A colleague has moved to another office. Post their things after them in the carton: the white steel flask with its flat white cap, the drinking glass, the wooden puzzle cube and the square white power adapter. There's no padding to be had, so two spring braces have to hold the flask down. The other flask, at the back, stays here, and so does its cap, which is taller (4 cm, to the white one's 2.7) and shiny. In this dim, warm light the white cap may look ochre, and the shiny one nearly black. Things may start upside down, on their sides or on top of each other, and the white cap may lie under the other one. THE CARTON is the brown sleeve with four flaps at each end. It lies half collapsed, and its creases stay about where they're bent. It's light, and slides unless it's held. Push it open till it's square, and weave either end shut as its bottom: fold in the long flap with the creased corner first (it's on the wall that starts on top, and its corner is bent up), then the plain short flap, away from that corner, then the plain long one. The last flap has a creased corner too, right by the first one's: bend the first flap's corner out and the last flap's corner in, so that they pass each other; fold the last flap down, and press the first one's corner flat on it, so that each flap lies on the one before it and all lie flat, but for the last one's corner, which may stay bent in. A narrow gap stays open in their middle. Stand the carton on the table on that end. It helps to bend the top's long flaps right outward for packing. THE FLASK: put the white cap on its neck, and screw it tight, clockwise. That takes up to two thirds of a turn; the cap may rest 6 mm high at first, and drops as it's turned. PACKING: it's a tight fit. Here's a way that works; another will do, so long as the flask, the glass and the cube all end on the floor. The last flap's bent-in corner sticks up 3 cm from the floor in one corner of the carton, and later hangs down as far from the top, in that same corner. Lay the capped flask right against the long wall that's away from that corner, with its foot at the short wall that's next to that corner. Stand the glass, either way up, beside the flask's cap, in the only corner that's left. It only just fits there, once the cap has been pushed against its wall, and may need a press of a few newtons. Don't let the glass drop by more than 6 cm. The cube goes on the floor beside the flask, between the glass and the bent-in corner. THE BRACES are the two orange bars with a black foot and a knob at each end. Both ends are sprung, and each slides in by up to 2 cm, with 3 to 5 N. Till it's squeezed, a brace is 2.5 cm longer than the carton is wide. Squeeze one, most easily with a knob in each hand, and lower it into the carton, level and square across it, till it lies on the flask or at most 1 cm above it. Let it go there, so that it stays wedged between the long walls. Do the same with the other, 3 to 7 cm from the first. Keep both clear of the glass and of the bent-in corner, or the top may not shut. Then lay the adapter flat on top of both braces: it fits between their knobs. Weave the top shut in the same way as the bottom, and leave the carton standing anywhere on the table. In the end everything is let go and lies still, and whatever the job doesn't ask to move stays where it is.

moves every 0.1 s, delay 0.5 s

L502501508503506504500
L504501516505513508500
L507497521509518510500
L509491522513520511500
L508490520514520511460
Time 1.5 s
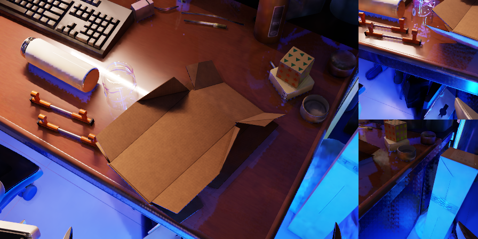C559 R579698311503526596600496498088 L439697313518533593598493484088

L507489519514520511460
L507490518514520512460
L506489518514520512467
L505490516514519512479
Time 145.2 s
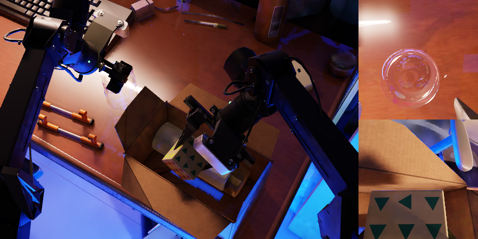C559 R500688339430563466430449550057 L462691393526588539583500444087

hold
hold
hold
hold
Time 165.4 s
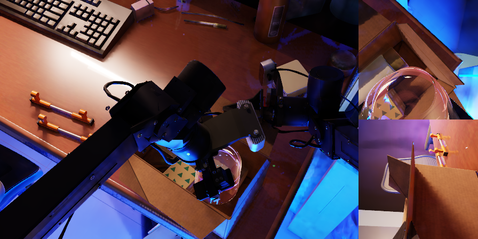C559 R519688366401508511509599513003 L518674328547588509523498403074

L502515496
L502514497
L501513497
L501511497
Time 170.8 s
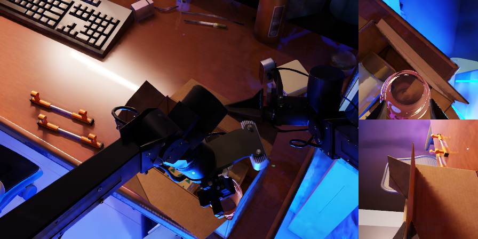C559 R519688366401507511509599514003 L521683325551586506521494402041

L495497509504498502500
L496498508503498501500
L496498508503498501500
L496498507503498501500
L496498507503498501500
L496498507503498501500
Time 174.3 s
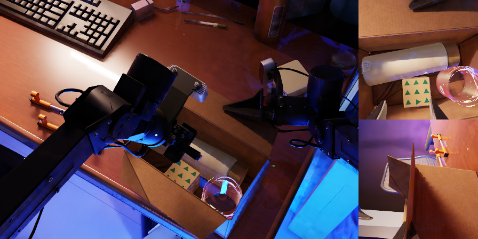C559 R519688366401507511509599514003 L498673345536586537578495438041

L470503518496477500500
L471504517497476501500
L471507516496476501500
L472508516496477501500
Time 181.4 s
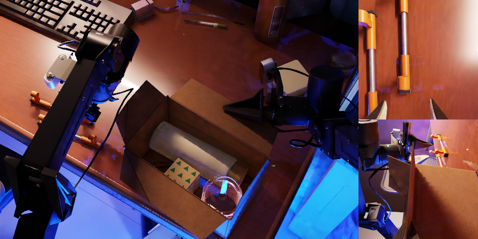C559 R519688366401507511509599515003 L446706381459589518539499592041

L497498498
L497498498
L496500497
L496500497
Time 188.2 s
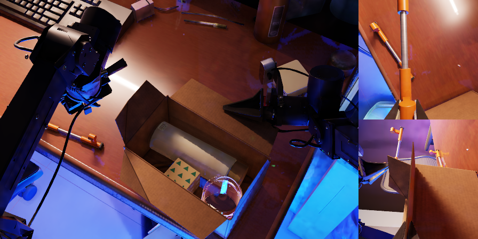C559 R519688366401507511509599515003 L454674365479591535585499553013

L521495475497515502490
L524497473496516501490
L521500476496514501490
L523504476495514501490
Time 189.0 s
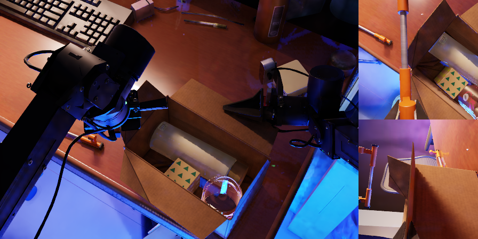C559 R519688366401507511509599515003 L474661344497593538600500508013

L518512485495513501490
L519514487495514500490
L519519487494515501490
L515517489494512501490
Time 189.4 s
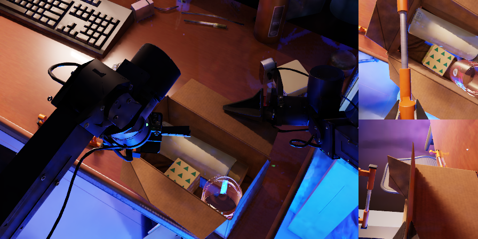C559 R519688366401507511509599515003 L483663336502595532600501490013

L514517491494512501490
L511518494495512501490
L512520493494513501490
L509514495496509501490
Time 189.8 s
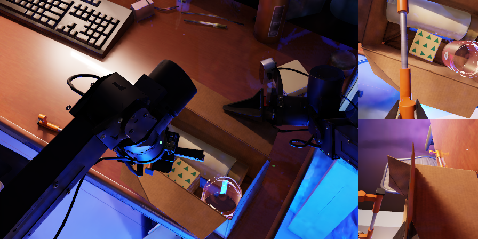C559 R519688366401507511509599515003 L490668330507597525596500472013

L507512496497507501490
L505511496497507501490
L505512496496507500490
L505511497496506500490
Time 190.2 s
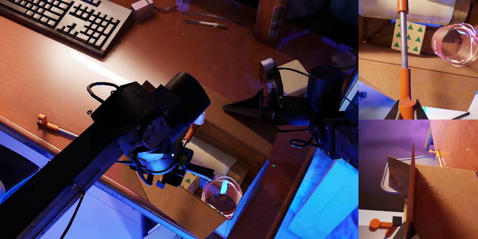C559 R519688366401507511509599515003 L495674326510598517591498458013

L505510497497505501490
L504510497497505501490
L504510497497505501490
L503509497497504501490
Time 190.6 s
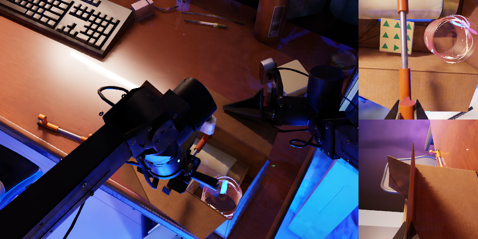C559 R519688366401507511509599515003 L497678325511599513586497450013

L502506497498503501490
L500504498
L500503498
L500503498
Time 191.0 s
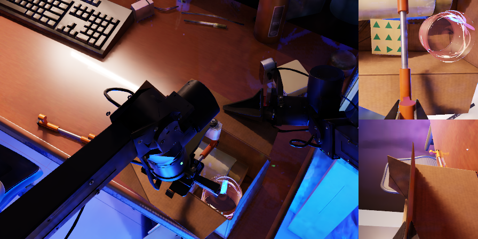C559 R519688366401507511509599515003 L499680324512599510583496445013

L500503498
L500503498
L500503498
L500503498
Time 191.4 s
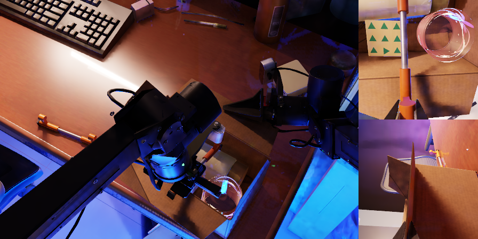C559 R519688366401507511509599515003 L499681324512599509581495442013

L500503498
L500503498
L499502499
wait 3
L502502503496499501490
L505504508492499503490
L506505509490499503490
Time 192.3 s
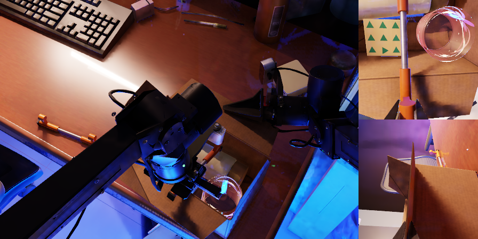C559 R519688366401507511509599515003 L499682324511599508581495442013

L503505508491499503490
L503502507495499501490
L504501507499500500490
R499500499 L506499510502500499490
R498500498 L510498515505500497490
R497500497 L512500519506500496490
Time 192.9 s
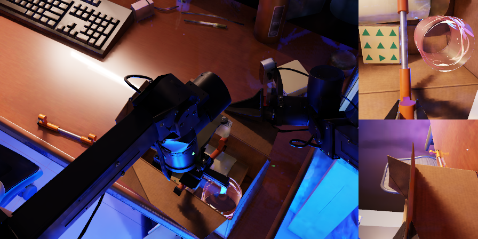C559 R519688366401507511509599515003 L502684327509600500582493443013

R496499495 L513500520506500496490
R495500495 L514501522506500495490
R495500495 L513502520506500496490
R495500495 L512503519508500495490
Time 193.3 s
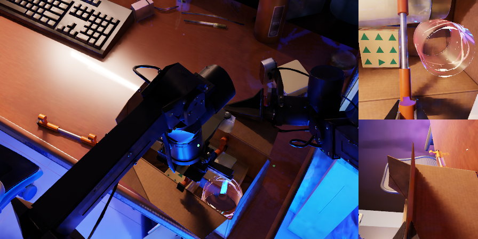C559 R519688366401507511509599514003 L504685329508600497582492444013

R495500495 L512504519510500493490
R495499495 L513505519517500488490
R495499495 L512506517522500485490
R495500495 L509505514524500483490
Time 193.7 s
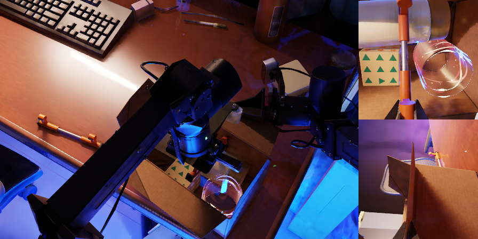C559 R520688367401508513509599514003 L508687335511599501582491444013

R495500495 L509505516524500484490
R495500495 L510500516518500488490
R495499495 L510494517512499493490
R494499494 L511492517509499495514
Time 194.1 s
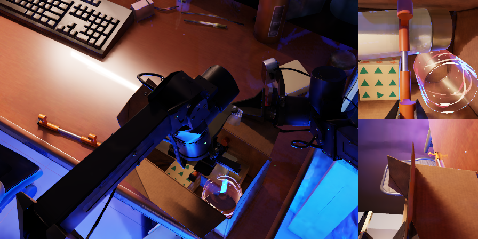C559 R520688367401508513509598514003 L509691336517598507581490443013

R494499494 L510492517508499495514
R494499494 L510492517508499495511
R497501496 L502497506503500499500
R500501498 L500499503
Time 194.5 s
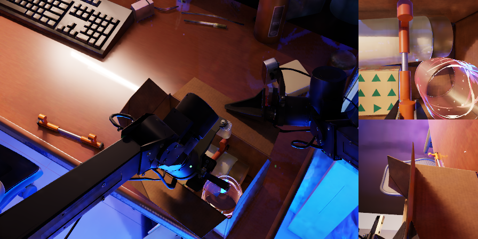C559 R520688367401508513510599514003 L508695335529593522580490441013

L500499503
L500499503
L500499502
L500499502
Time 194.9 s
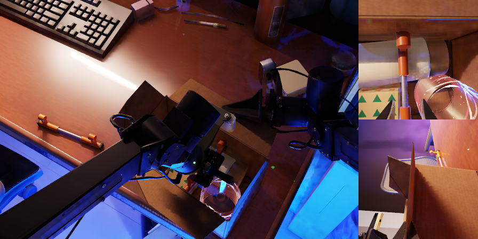C559 R518687366401508511509598515003 L511693339533590528580490440026

R501501500501499500498 L497492498
R502501502 L495486494
R502501503 L493483492
R502500502 L495488495
R502501502 L496491496
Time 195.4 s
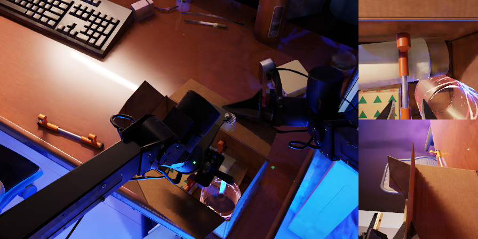C559 R518687366401508511509598515003 L511693339533590529579490440026

R502501502 L496491496
R502500502 L496489495
R502500502 L497489496
R502500502 L497489496
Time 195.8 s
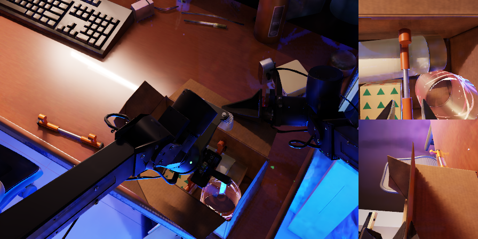C559 R518687366401508511509598515003 L510690338533590529579490440026

R502501502 L496489496
R502501502 L497490497
R502500502 L498493498
R502501502 L499495499
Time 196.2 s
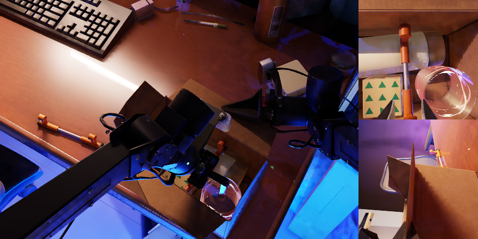C559 R518687366401508511509598516003 L508688336533590529579490440026

R502501502 L499496500
R502500502 L499496500
R502500502 L499496500
R502501502 L499496500
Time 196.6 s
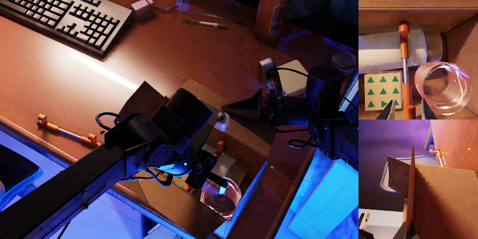C559 R518687366401508511509598516003 L508685335533590529579490440026

R502501502 L499496500
R502500502 L499496500
R502500502 L499496500
R502501502 L500497500
R502501502
R502500502
R502500502
R502500502
R502500502
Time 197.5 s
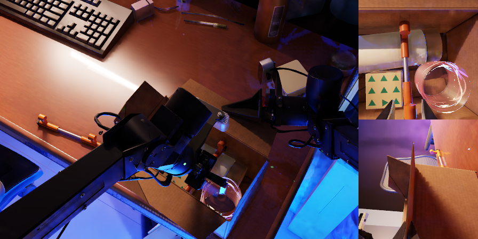C559 R518687366401508510509598516003 L507685335533590529579491440026

R502501502
R502501502
R501500502
R501500502
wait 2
R501500502
R501500501
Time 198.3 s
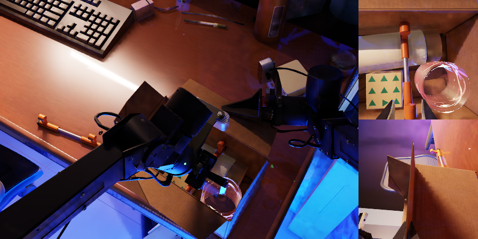C559 R518687366401507510509598516003 L507684335533590530580491440026

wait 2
L499500498496499507500
L498500495492499514500
L496504492489499518500
L493508489488499520500
L492513492491499515500
L493517494494499509500
L496516497497499505500
L498511500499500503500
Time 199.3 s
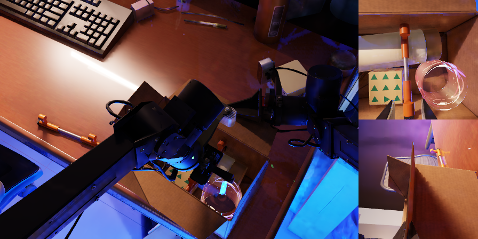C559 R518687366401507510509598515003 L508682335525593526581495441026

L499511501
L500511501
L500511501
L500510501
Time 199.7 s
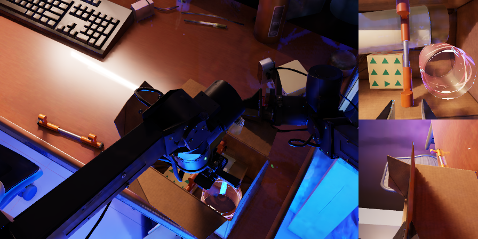C559 R518687366401507510509598515003 L507686332510598518581502441026

L499510501
L499505501500500500475
L500501501500500500475
L500500501500500500487
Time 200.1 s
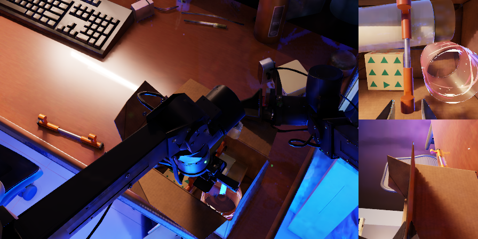C559 R518687366401507510509598515003 L506689332508598517581503442026

L500500500500500500488
L500500501500500500488
L500501501
L499500501
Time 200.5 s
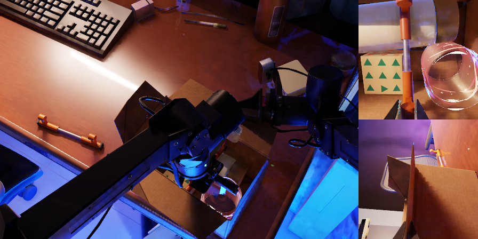C559 R518687366401507510509598515003 L506692332507598517581504442014

L500500501
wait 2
L503500506
R499500499501501500498 L507499512
R498500497 L511498515
R497499496 L512498517
R495499494 L511499517503500498490
R494500494500497501498 L510502517509500493490
R494500494500497501498 L510504517514500488490
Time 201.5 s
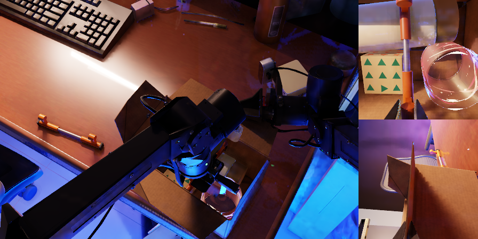C559 R519687366401508511509598515003 L507692332506599516581504442013

R494500494500497501498 L510501517513500489490
R494500494500496500498 L511501518516500487490
R493500494500496500498 L510501517520500484490
R493500493500496501498 L510501516523500482490
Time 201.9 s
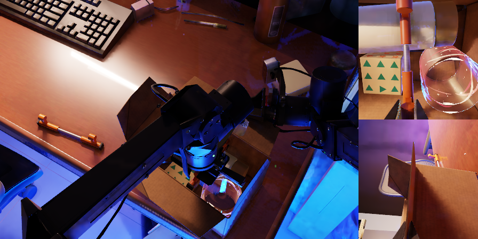C559 R520687367401508514510598516003 L508691334505599514581504441013

R494499493500496501498 L511499519524500481490
R494499493500496501498 L512494519518499486490
R493500493500496501498 L512490518512499491490
R493500492499496501498 L511489516509499494490
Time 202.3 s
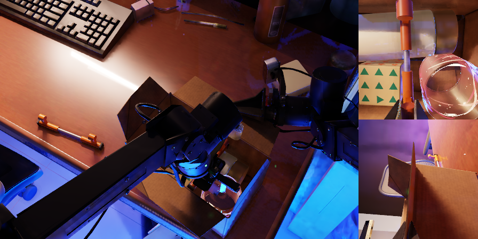C559 R520687367401508514510598516003 L508694335515596524581502441013

R492500491499496501498 L510489516508499494490
R492500491499495501498 L510488515508499494490
R492500491499495501498 L510488515508499494490
R492500491499495501498 L510488515508499494490
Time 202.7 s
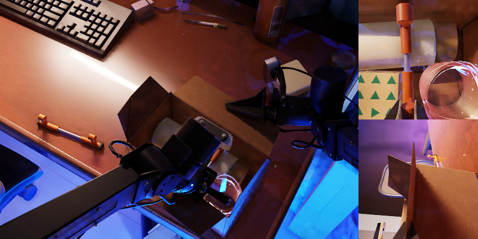C559 R520687367401508515511598517003 L508697335527588538581500441013

R492500491499495501498 L510489515508499495490
R492500491499495501498 L510489515508499495514
R492500491499495501498 L510488515507499494514
R492500491499495501498 L507482511507499494511
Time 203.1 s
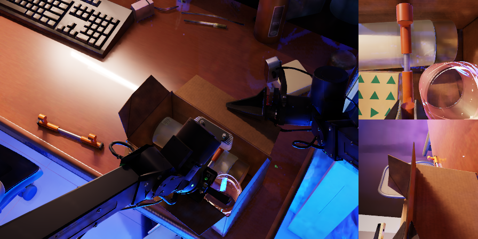C559 R520687368402508515511598517003 L508697335528588539581501441013

R494501493499496501498 L497485498
R498501496 L494486493
R500501498 L495493495
R501502499 L495496496
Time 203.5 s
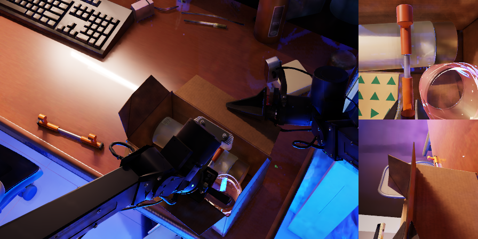C559 R520687367401508515510598517003 L510696337529586541581501441020

R501502500 L496495496
R502502501 L496493495
R502502501 L497494495
R502502501 L497494496
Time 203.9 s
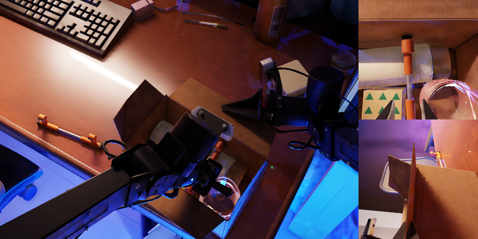C559 R518687366401507512509598518003 L510690338533583545581500442026

R503502502 L497494496
R503501502 L497495497
R503501502 L498497499
R504501502
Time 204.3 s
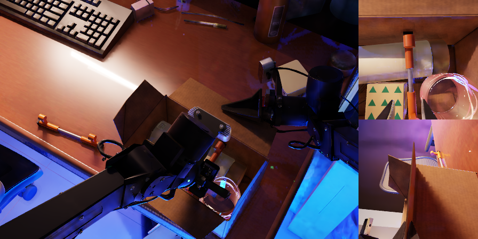C559 R518687366401507511509598518003 L508688336532583545581500442026

R504501502
R503501502
R503501502
R504501502
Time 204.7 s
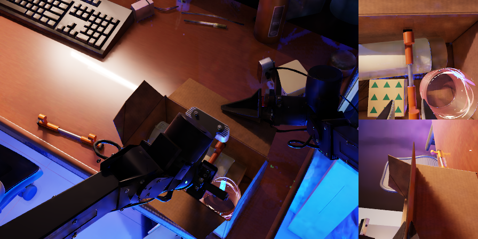C559 R518687366401507510509598518003 L508686335532583545581500442026

R504501502
R503501502
R503501502
R504501502
R504501502
R503501502
R503501502
R503501502
R504501502
R504501502
R503501502
R503501502
R504501502
R504501502
R503501502
R503501502
R504501502
R504501502
R503501502
R503501502 L494500500499492500500
R504501502 L487499500499484500500
R504501502 L477497500497479500500
R503501502 L470495501495478500500
R503501502 L464492502494478500514
R504501502 L460489505494478500514
R504501502 L473493503495486500509
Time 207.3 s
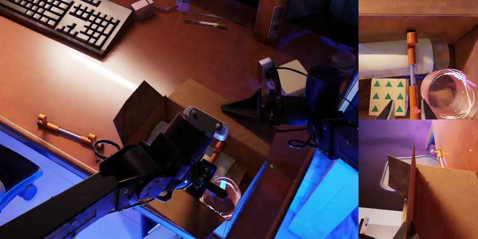C559 R518687366401507510509598518003 L506685335530583547584500446026

R503501502 L473495503495487500500
R503501502 L469494504494485500500
R504501502 L473494503494487500500
R504501502 L471494503494486500500
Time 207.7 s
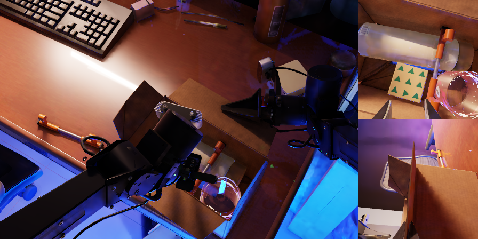C559 R518687366401507510509598518003 L496682337518585549595497470035

R503501502 L467495504493485499500
R503501502 L472497504494487500500
R504501502 L473499504493487499500
R504501502 L470499506492484499500
